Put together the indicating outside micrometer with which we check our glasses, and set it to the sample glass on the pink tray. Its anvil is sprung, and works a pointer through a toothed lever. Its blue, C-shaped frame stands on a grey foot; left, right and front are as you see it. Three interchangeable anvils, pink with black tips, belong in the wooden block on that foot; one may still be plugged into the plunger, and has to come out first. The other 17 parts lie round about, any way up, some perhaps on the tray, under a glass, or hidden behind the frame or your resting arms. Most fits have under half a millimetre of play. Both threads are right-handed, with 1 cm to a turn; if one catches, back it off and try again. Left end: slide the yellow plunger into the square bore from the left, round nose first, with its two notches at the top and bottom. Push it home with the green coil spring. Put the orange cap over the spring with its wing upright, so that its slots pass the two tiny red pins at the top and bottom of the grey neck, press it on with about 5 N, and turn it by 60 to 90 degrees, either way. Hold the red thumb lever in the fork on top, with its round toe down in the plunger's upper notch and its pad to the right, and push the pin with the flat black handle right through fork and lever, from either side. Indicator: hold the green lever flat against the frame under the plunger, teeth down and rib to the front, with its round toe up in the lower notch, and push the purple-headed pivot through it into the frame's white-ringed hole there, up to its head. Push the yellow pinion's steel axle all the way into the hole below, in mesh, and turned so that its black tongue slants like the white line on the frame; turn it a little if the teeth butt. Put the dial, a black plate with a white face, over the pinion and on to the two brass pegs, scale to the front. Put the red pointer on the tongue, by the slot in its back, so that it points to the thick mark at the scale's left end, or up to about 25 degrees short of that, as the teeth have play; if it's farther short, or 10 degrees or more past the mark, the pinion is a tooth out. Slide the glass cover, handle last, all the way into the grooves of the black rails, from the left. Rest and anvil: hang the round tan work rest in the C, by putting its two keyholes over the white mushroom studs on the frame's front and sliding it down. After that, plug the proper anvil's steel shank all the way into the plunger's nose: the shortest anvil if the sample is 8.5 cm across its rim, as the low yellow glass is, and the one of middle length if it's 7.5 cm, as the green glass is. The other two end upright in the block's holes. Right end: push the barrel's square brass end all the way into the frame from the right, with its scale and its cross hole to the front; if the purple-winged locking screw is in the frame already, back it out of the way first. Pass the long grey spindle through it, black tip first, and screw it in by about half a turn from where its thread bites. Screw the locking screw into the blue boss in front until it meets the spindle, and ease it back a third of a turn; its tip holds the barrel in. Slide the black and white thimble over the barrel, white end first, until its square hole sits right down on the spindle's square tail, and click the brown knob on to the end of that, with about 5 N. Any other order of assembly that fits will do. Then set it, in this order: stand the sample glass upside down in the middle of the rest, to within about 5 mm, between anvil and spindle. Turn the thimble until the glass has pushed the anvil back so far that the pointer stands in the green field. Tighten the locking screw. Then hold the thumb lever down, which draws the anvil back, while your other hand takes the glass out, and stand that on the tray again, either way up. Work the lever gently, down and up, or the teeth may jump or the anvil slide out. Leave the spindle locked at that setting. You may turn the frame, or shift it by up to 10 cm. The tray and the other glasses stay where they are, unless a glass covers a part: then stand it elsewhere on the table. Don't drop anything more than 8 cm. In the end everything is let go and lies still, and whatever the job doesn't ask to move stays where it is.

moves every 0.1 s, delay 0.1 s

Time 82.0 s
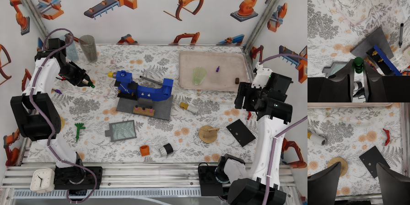C560 R599683356506572569600500491063 L435700390523591535558458570014

L517466518509469495490
L516466518509469495490
L515468515509474496490
L512469514510480498490
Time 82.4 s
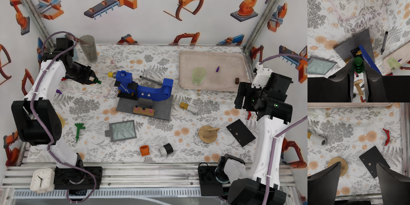C560 R599683356506572569600500491063 L441697391517590540535457583014

L509471512510485499490
L507472511510489500490
L507473511510491500490
L508473510510492500490
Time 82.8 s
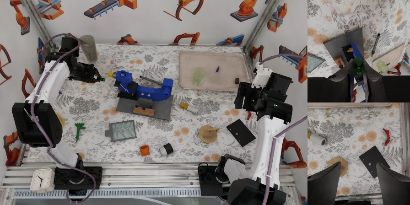C560 R599683356506572569600500491063 L445695392514590541523456587014

L508472510511493500490
L507471509511494500490
L504473509511495501490
L501474509510497501490
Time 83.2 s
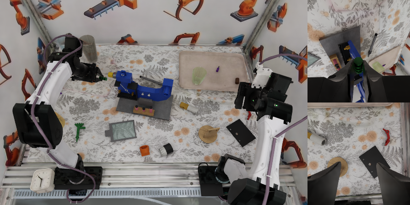C560 R599683356506572569600500491063 L447694392513590542517456588014

L501476509510498502490
L501476509510498502490
L501476509510499502490
L500477509510499501490
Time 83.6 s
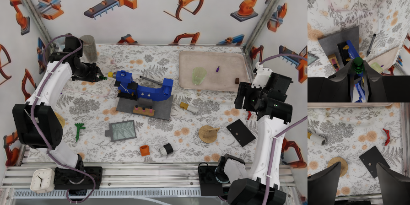C560 R599683356506572569600500491063 L447692392512589544516454588014

L500482508508499501490
L500488507505500501490
L500493506
L500496504
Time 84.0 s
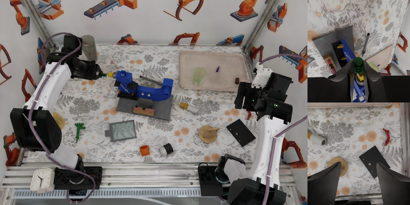C560 R599683356506572569600500491063 L447688393511586549516450585014

L500499502
L500502501
L500503500
L500503500
L500503500
L500503500
L500503500
L500503500
L500503500
L500502500
L502503500
L504503500499501498490
L505504500
L507505500498502498490
L507505500
L506504500
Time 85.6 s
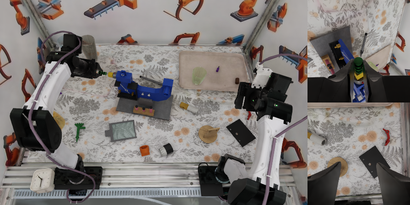C560 R599683356506572569600500491063 L447688394511586550516449584014

L506501500
L505500500
L505501499
L505502499
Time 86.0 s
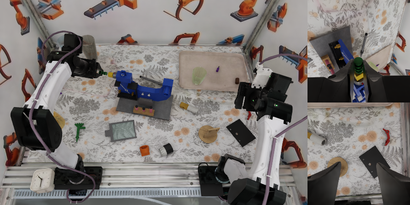C560 R599683356506572569600500491063 L447688395511586550516449584014

L505502498
L504502498
L502501499
hold
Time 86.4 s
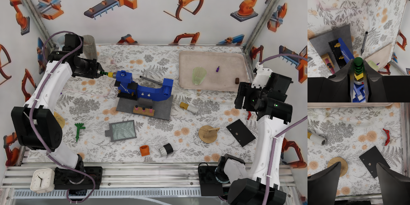C560 R599683356506572569600500491063 L449688395512586550517449584014

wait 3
L500500499
L501500499500500499490
hold
L501501499500499499490
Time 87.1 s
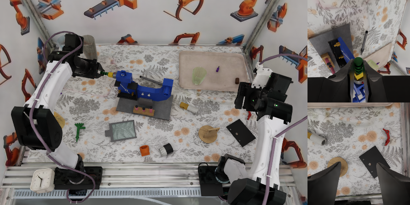C560 R599683356506572569600500491063 L449688395513586549517449584014

L502501499
L503501498
L504501498
L504501498
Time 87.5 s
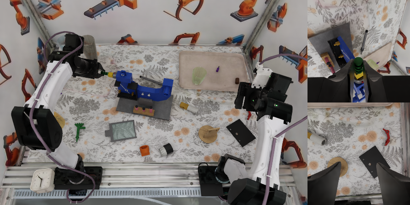C560 R599683356506572569600500491063 L450688394514586549517449584014

L508501498
L510501497
L509501497
L506501498
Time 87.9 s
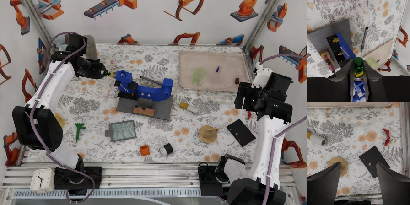C560 R599683356506572569600500491063 L453688394515586549517449584014

L504501498500497501490
L504501498501497501490
L505502497
L506501497501498501490
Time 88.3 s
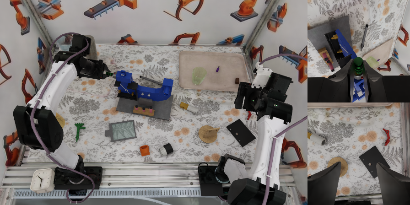C560 R599683356506572569600500491063 L455688393515586549517449585014

L505501497
L504500498
hold
L497500499
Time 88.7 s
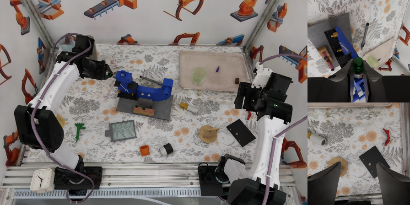C560 R599683356506572569600500491063 L458688393515586548517450585014

L497500499
L497500499
L497499499
L498499499
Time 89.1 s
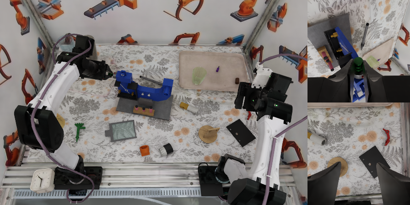C560 R599683356506572569600500491063 L458689393515586549516449585014

L498499499
L498499499
L498499499
L498499499
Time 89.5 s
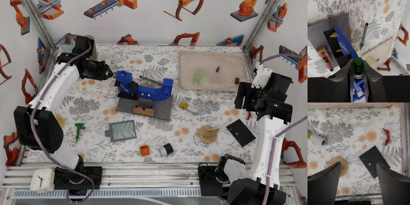C560 R599683356506572569600500491063 L458689393515586549516449584014

L498499499
hold
hold
hold
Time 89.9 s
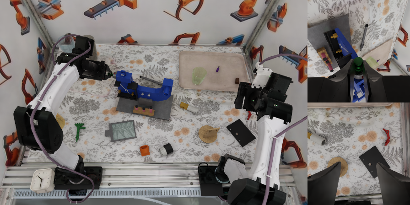C560 R599683356506572569600500491063 L457688393514586550516448584014

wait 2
L502499499
L504499498499499500490
L507500498
L509499497
L509499497499501500490
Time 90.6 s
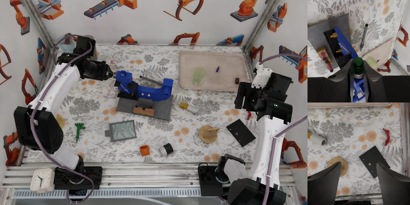C560 R599683356506572569600500491063 L458688393513586550516448584014

L508499497
L507499498
L507500498
L506500498
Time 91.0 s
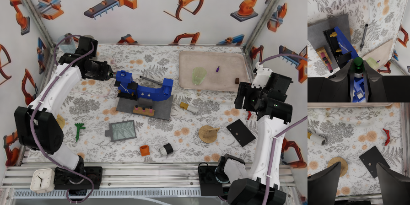C560 R599683356506572569600500491063 L459688392512586550516448584014

L505500498
L505500498
L505500498
L505500498
L504500498
L504500498
L504500498
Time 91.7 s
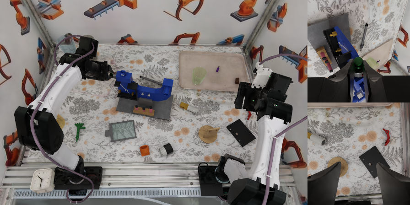C560 R599683356506572569600500491063 L459688392512586550516448584014

L504500498
L504500499
L504500499
L504500500
L504501500
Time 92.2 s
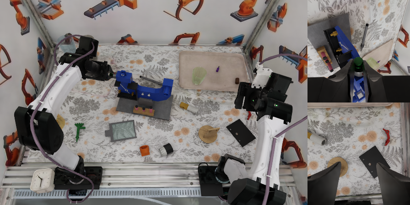C560 R599683356506572569600500491063 L459688392511586550516449584014

L504501500
L504501500
L507500498499503497490
L510500497499504495490
L511499496499505494490
L511499497499505494490
L511499498499504494490
L511500497499504494490
L511500497498504494490
L511500497498504494490
L510499497498504494490
L510498497499504494490
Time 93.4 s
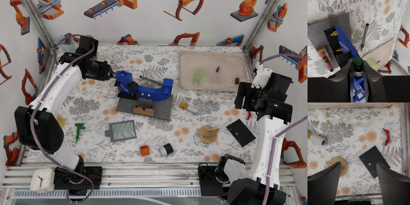C560 R599683356506572569600500491063 L459688392512586549516449585014

L510498497500504495490
L510498498500504495490
L510499498500504495490
L510500497500504495490
L510500497499504496490
L511500497499504496490
L512499497500504495490
L512499497500504495490
L512499497500504495490
L512499497500504495490
L512499497500504495490
L512499497500504495490
L512499497500504495490
L512499497500504495490
L512499497500504495490
L512499497500504495490
L512499497500504495490
L512499497500504495490
L512499497500504495490
L512499497500504495490
L510500498500503496490
L508500498500503497490
L507500499500502498490
L505500499
L505500499
L505500499
L505500499
L505500499
L505500499
L505500499
L505500499
L505500500
L505501499
L505500499
L505500499
L505500499
L505500499
L508500498500503497490
L511499496500505495490
L512499496500505495490
L511499497500505495490
L511499498500505495490
L511500497500505495490
L511500497499505495490
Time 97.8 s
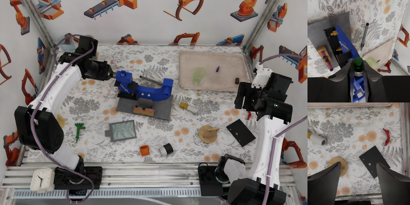C560 R599683356506572569600500491063 L459688392513586549516449585014

L511499497499504496490
L511498496499504496490
L511498497500504496490
L511497497501504496490
L511498497501504496490
L511499497501504496490
L511500497500504496490
L511501497499504496490
L512500497499504496490
L513499497500504496490
L513499497500504496490
L513499497500504496490
L513499497500504496490
L513499497500504496490
L513499497500504496490
L513499497500504496490
L513499497500504496490
L513499497500504496490
L513499497500504496490
L513499497500504496490
L513499497500504496490
L513499497500504496490
L513499497500504496490
L511499497500504497490
L509500498500503497490
L507500499500502498490
L505500500501501499490
L505500500
L505500500
L505500499
L505500500
L505500499
L505500500
L505500500
L505500499
L505500499
L505500499
L505500500
L505500499
L505500499
L508500498500503497490
L511499496500505496490
L511499496500505496490
L511499497500505496490
L511499498500505496490
L511499497500505496490
L511500497499504496490
L511499496499504496490
L511498496499504496490
L511497497500505496490
L511497497501505496490
L511498497501504496490
L511499497501505496490
L511500497500505496490
L511501497499504496490
L512500497499504496490
L513499496500504496490
L513499496500504496490
L513499496500504496490
L513499497500504496490
L513499497500504496490
L513499497500504496490
L513499496500504496490
L513499496500504496490
L513499496500504496490
L513499496500504496490
L513499496500504496490
L513499497500504496490
L513499496500504496490
L513499497500504496490
L511499497500504497490
L509499498500503498490
L507500499500502498490
L505500499501501499490
L505500499
L506500499
L506500499
L505500499
L505500499
L506500499
L505500499
L506500499
L506500499
L505500499
L506500499
L506500499
L505500499
L505500499501502499490
L504501499
L502500499
L500500500
L497500501
L494500501
L494500501
L494500501
